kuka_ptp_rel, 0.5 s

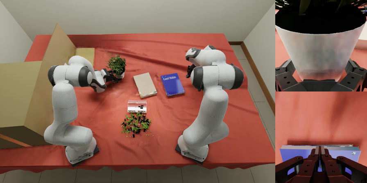R joints -43 24 -28 -118 32 129 -2, 552 -454 115, -6 25 -97, -98 -22 0, 1. L joints 51 40 0 -118 -118 124 114, 617 163 47, 48 -80 -37, -86 -52 0, 81. Camera -186 8 1181, 48 -1 -88, -2 -100 1

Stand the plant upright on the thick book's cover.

R: GRIP(0.3)
L: PTP_REL {A1 -5.32, A2 -0.83, A3 -0.98, A4 -0.02, A5 -0.44, A6 1.10, A7 -0.50}
L: GRIP(41.2)
